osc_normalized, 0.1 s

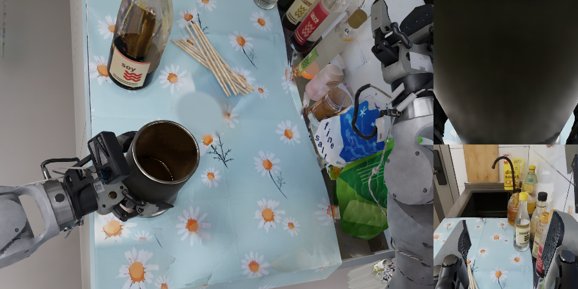R 502 -266 379, 98 0 17, 0 -100 0, 71. L 369 36 79, 33 -94 0, -94 -33 0, 119. Camera 151 200 698, 36 -39 -85, -15 -92 35

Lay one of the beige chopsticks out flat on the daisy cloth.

[0.000, 0.000, 0.000, 0.000, 0.000, 0.000, -0.16, 0.006, 0.003, -0.021, 0.002, -0.006, 0.006, -1.00]
